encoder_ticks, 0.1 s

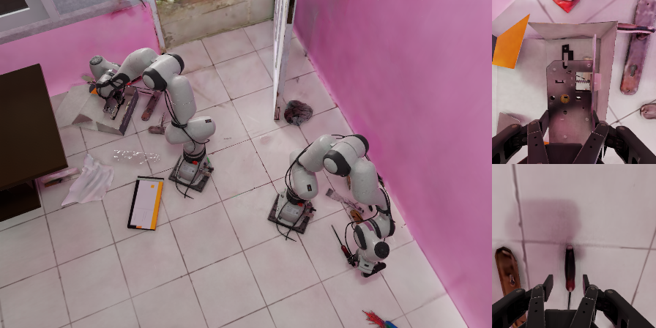R joints -57 15 -59 -141 23 136 -5, -196 -678 94, 11 13 -98, -75 66 0, 52. L joints 40 22 41 -119 -18 135 79, 106 877 150, -2 1 -100, 20 -98 -2, 67. Camera -909 -379 2214, 41 17 -90, 39 -92 1
1400,2222,1373,440,2310,3600,1993,52,2503,2302,2509,699,1845,3579,2946,67

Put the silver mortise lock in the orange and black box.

1400,2222,1373,440,2310,3600,1993,52,2514,2312,2504,714,1819,3566,2979,28
